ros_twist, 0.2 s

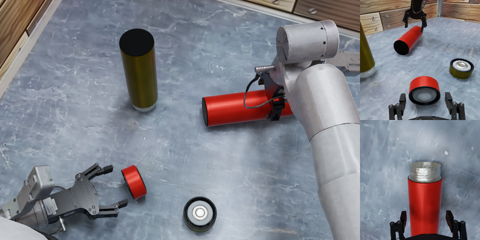R 596 -161 79, 18 9 -98, -89 -42 -20, 70. L 323 87 59, 66 -71 -25, -73 -68 0, 70. Camera 85 -114 865, 46 13 -88, 28 -96 1

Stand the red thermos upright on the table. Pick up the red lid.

right_twist: {linear: {x: 0.021, y: -0.003, z: -0.056}, angular: {x: -0.03, y: -0.02, z: 0.01}}
right_gripper: {position: 0.070}
left_twist: {linear: {x: 0.036, y: -0.039, z: -0.005}, angular: {x: 0.00, y: 0.00, z: 0.00}}
left_gripper: {position: 0.070}
